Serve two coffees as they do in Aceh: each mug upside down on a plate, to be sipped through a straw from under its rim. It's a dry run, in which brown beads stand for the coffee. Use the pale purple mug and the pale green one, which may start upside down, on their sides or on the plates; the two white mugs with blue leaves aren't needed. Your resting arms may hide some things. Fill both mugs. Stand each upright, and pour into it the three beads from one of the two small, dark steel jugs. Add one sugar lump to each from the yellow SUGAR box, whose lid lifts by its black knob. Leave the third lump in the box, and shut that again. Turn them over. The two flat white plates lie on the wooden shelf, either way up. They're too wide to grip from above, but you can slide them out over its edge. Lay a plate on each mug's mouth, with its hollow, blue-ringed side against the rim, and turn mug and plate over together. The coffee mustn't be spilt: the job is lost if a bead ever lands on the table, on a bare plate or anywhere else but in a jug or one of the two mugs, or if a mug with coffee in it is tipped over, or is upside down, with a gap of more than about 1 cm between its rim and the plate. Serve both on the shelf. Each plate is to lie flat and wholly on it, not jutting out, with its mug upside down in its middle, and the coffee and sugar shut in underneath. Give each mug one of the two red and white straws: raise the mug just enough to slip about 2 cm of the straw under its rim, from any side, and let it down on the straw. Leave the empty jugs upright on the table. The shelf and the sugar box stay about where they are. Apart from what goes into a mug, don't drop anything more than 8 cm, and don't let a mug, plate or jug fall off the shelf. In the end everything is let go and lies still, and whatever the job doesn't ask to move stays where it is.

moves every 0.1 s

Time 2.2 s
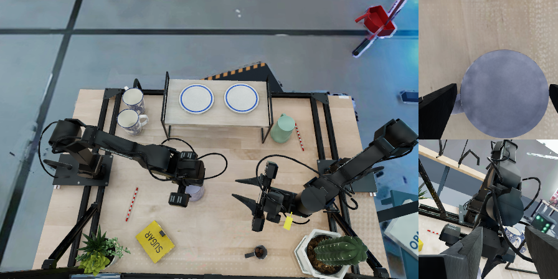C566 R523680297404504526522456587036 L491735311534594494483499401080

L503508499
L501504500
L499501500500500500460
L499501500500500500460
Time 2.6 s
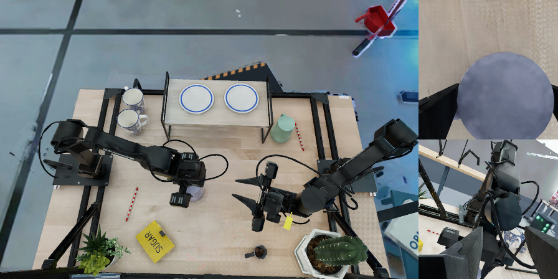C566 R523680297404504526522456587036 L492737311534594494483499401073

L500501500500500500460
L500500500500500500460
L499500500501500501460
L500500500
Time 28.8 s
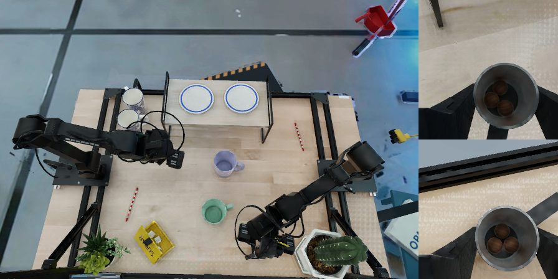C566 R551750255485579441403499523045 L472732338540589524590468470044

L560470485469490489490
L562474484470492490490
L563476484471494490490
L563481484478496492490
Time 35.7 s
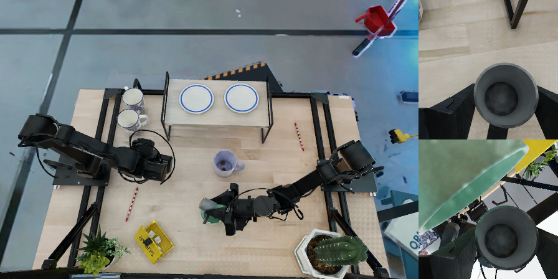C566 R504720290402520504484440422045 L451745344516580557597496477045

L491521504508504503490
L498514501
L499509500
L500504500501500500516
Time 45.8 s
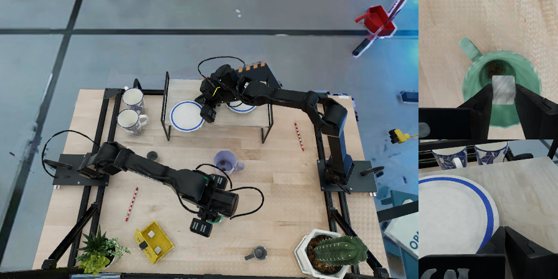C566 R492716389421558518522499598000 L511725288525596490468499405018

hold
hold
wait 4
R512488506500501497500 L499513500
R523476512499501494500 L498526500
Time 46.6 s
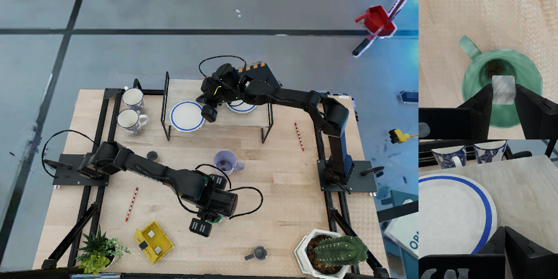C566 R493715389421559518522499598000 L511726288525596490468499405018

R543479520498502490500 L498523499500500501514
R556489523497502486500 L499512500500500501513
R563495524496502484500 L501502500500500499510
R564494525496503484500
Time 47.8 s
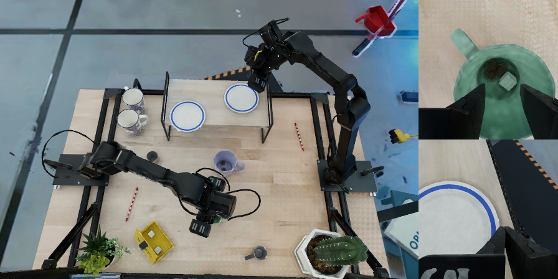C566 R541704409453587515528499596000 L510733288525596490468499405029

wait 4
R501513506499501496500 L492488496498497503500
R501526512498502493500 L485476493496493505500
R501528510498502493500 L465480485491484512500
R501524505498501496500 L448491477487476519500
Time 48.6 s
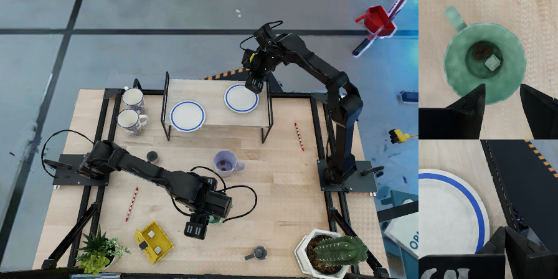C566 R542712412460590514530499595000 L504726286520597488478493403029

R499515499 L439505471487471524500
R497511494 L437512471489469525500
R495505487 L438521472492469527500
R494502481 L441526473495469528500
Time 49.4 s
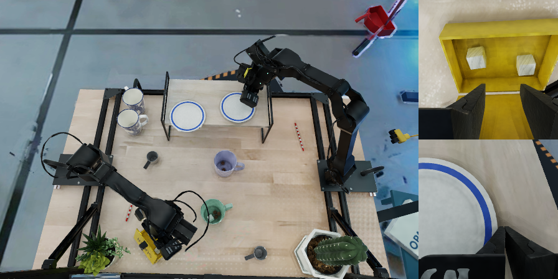C566 R538717399461591514530499595000 L458741266471591471565497424029

R492501474 L493506496500495505500
R492501474 L498502499
R494501479
R495500484
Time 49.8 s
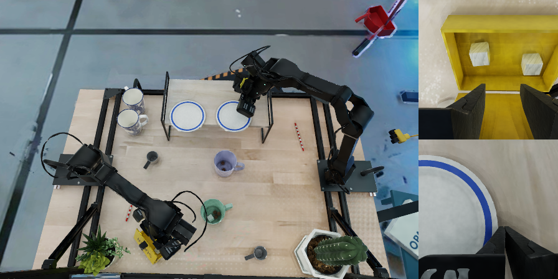C566 R535717390461591514530498595000 L457742265468590471567500426029

R497500491
R499500497
hold
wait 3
L498509509
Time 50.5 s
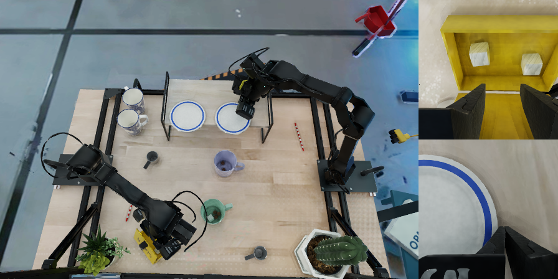C566 R534717388461591514530498595000 L457742265468590471567500426029

L497517518
L495520514
L495518506
L495516499
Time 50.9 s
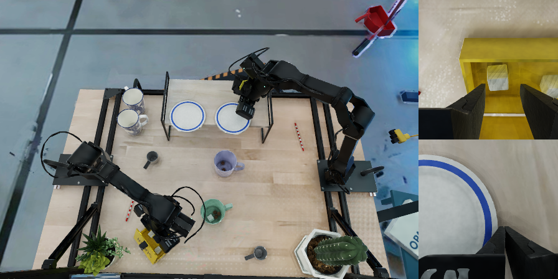C566 R534717388461591514530498595000 L455750270469590470567499426029

L495516497
L496510497
L498505499
L500502500501500500478
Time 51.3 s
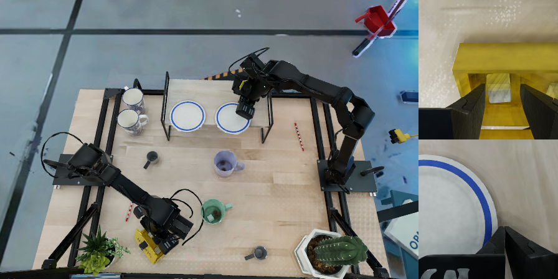C566 R534717388461591514530498595000 L454753269469590470567499426025

L499501500501500500478
L500500499500500500487
L499501500500500501491
L499500501500500500491
L500501501500500500491
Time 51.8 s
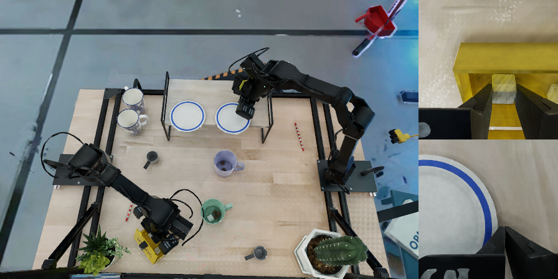C566 R534717388461591514530498595000 L454753269469590471567499426018

hold
hold
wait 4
L503488504
L507475508
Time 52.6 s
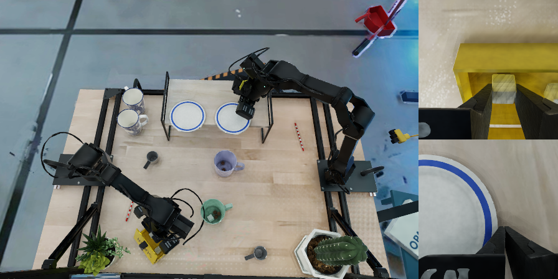C566 R534717388461591514530498595000 L455751270469590471567499426018

L520469519
L529471528
L540472537501500499490
L543473540501501499490
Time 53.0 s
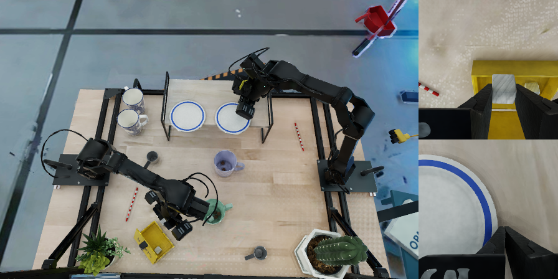C566 R534717388461591514530498595000 L468739281469591471567499426018

L545474542501505492490
L546474543501509486490
L547475543502513481490
L548477544503516477490
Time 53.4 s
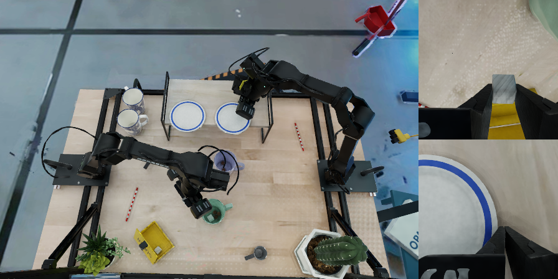C566 R534717388461591514530498595000 L485730296481595474558489419018

L547478545506518477490
L548480546509518478490
L547484547511518480490
L548486549513518480490
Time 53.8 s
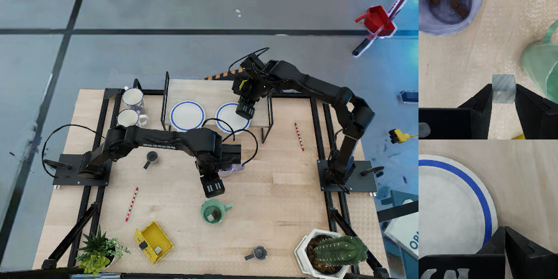C566 R534717388461591514530498595000 L507722317508599487528485405018

L544495548515517482490
L541503547515515484490
L527509533511511490490
L516508520507507494490
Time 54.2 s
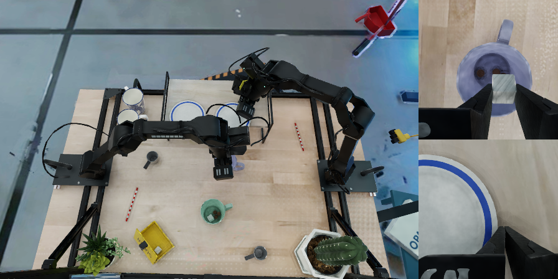C566 R534717388461591514530498595000 L521724333525597500507498400018

L506505508503503497490
L502501502
hold
hold
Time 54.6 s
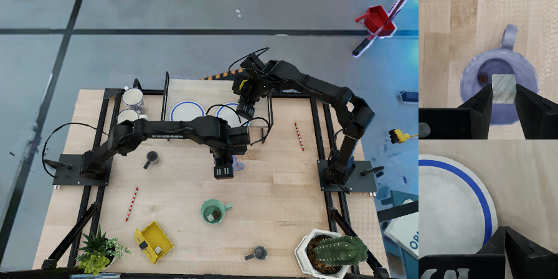C566 R534717388461591514530498595000 L522725334527596500505499400018

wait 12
L500512501
L500525502
L500522501500500500514
L501512500500500500513
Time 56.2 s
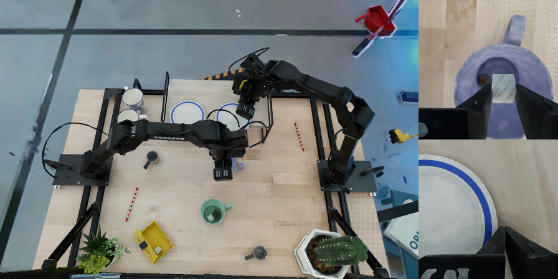C566 R534717388461591514530498595000 L521732334526596500505499400024

L500503500500500500510
hold
hold
hold
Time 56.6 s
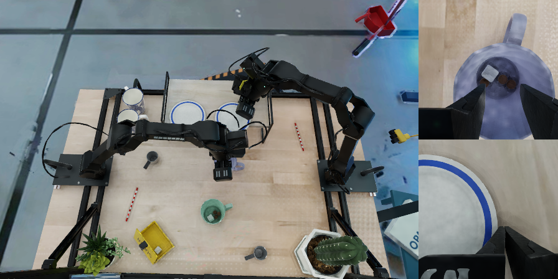C566 R534717388461591514530498595000 L521733334526596500505499400029

hold
hold
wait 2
R498488490499500501536 L495488495500500500470
R497475480499500500536 L489478489500500500470
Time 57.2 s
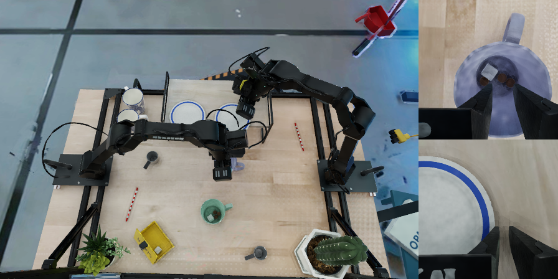C566 R534715387461591514530498595008 L521732334526596500505499400018

R492476459500499501527 L474481474500500500483
R490485443500499502508 L461492462
R491496433502496507500 L453500455499498501500
R493499432504493513500 L452500453498497501500
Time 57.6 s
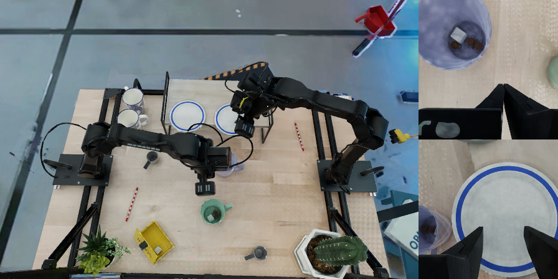C566 R530708362454588514526499597035 L505726318526597500506499400000

R499510435505489520500 L451501453495491503500
R505517437505487524500 L450500453493485505500
R516530447504489525500 L450499453492481507500
R523538454503491526500 L450500453492480509500
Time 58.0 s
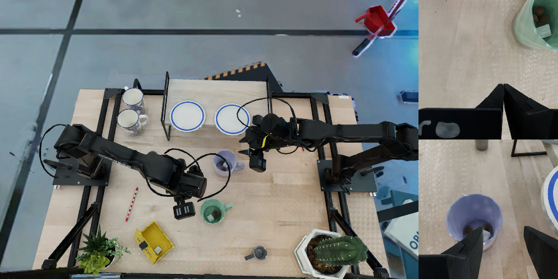C566 R534717339426567509510498599035 L485725299520598498527493404000

R530545471502495525500 L450500452494481509500
R533547481501497524500 L450499452495482509500
R525534491500499517500 L450499453497483509500
R516520496500500511500 L450498454498483508500
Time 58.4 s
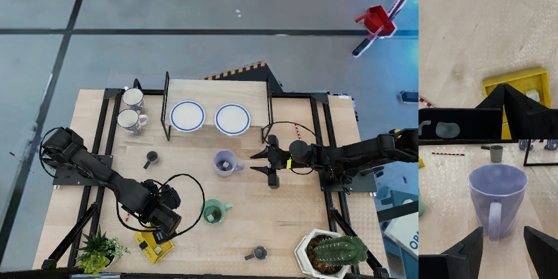C566 R545732332410543507507499600035 L464724280509600497551493414000

R506508500500501505500 L451498455500484508500
R503504500 L454498456501485507500
L467499469501489505500
L480500481501493503500
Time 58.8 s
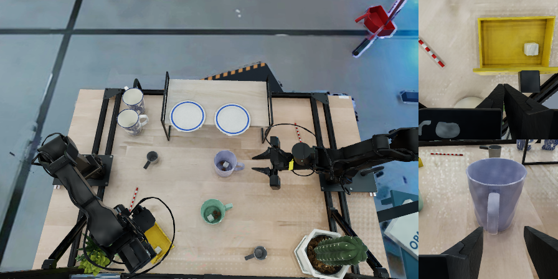C566 R546733332409541508508499600035 L449724266502600500566498425000

L492500493500497501500
L498500498
hold
hold
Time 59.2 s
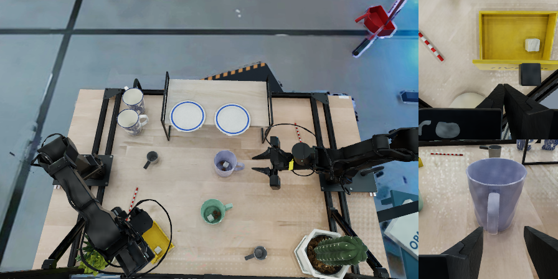C566 R546733332409541508508499600035 L447724265502600500567499426000

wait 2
R490510496500503503500 L500512500
R480519492500507507500 L501524502
R478516495500506506500 L507526507
R478509500500503504500 L513521512
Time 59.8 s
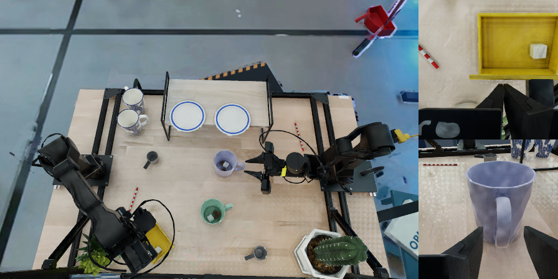C566 R539739330407534515515500599035 L449731266502600500567499426000

R486507502 L516519514
R493504501 L517521515
R497501500500500500465 L515524514
R499501500500500499465 L513526512501500500500
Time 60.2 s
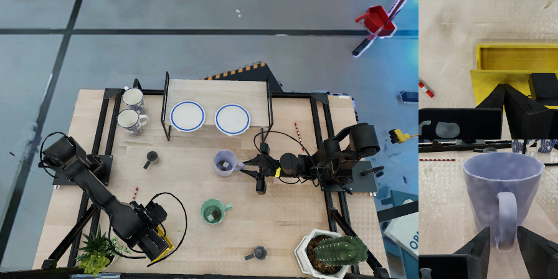C566 R536740331407535515515499599017 L455740272501600500567499426000

R500500500500500500477 L510524508
R500499500500500500488 L508522507
R500500500500500500488 L505515504
R500500500500500500488 L503510502
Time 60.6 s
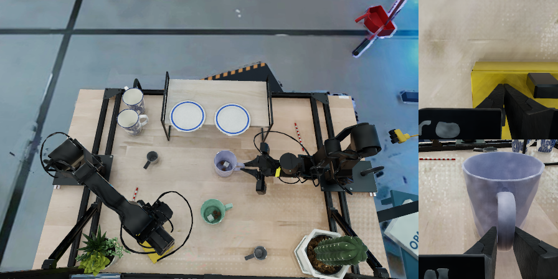C566 R536740331407535515515499599012 L458748274501600500567499426000

L501505501
hold
hold
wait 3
L500486503501503499500
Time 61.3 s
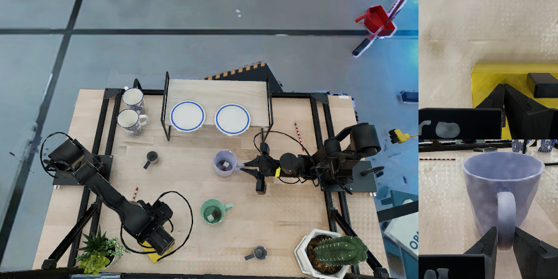C566 R536740331407535515515499599012 L458748274502600500567499425000

L500470506501505497500
L503469515501514489530
L505478524503523482530
L507485531507529477522
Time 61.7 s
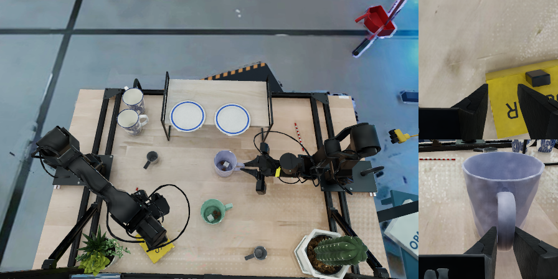C566 R536740331407535515515499599012 L459737281518598500546492412027

L508486534509530475505
L508486537513529474500
L508486538517528474500
L507484538521525475500
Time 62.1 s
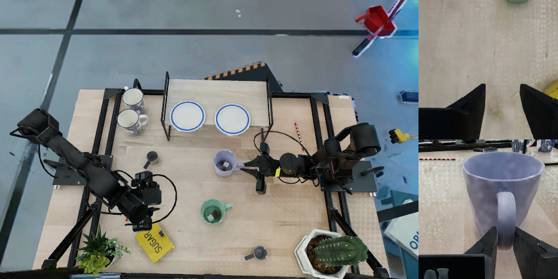C566 R536740331407535515515499599012 L463731296552586503504501400029

L507484539524522475500
L507483541528518476500
L507483543531514477500
L507482544535509480500
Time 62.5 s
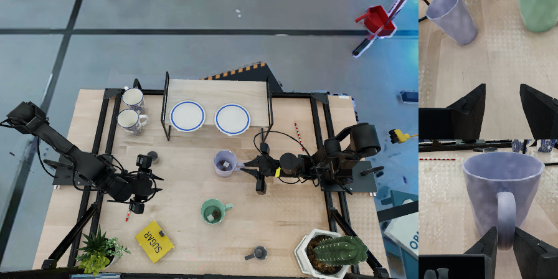C566 R536740331407535515515499599012 L466725312578561515485541410029

L507482544537504482500
L506481545538498486500
L506481546538493489500
L505481546538487494500
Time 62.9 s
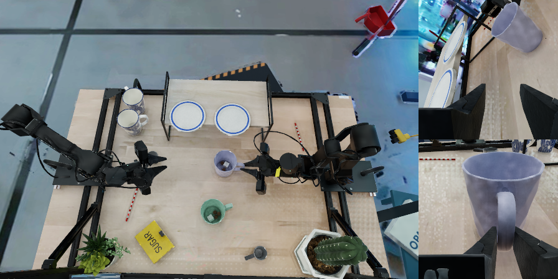C566 R536740331407535515515499599012 L469718327586534537496578438029

L505482546537483498500
L504482546534478503500
L504482546531475506500
L503485537524477507500
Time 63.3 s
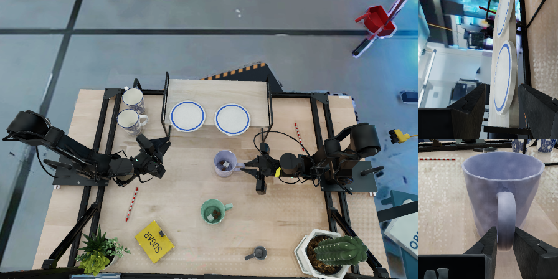C566 R536740331407535515515499599012 L471710348568507573503599487029

L502489529517480507500
L501494515509489504500
L500498506503496502500
hold
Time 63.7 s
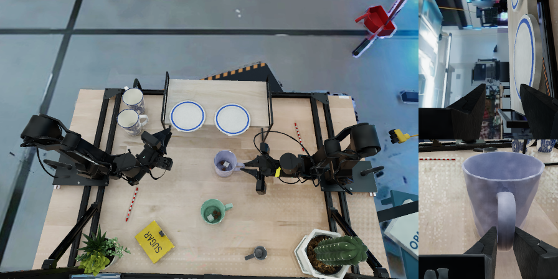C566 R536740331407535515515499599012 L472707353557501582499600500029

hold
hold
hold
L503513504
L507527509
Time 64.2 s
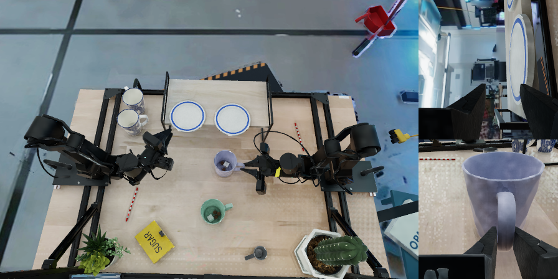C566 R536740331407535515515499599012 L472711355557501582498600499029

L509525512
L510518514
L510509515501500500500
L510503515
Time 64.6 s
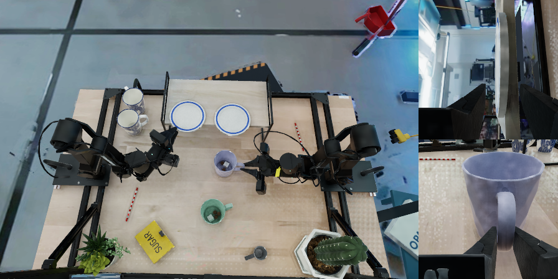C566 R536740331407535515515499599012 L476717360557501582499600499029

L507500510
L504500505
L502501501500500500470
L501501500500500500470
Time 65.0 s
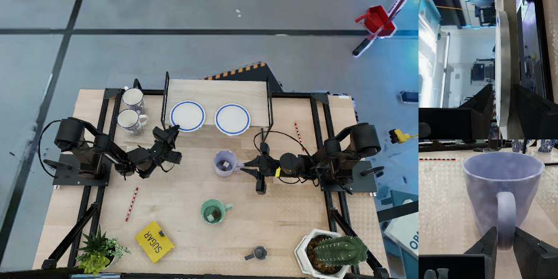C566 R536740331407535515515499599012 L478717362557501582499600500012

L500501500500500500483
L500500500500500500494
L500500500500500500493
L500500500500500500493
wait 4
L498489496498501497493
L495479493496502494493
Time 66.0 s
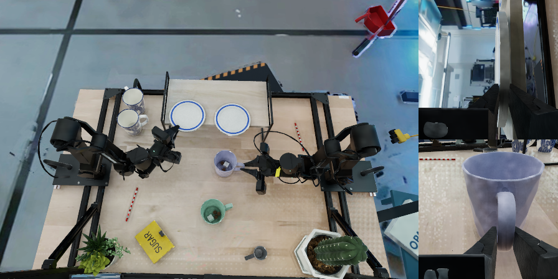C566 R536740331407535515515499599012 L477714361558501582502600498007

L496475492487505483493
L498475495480507473493
L500476495473509466493
L500475495471510464493
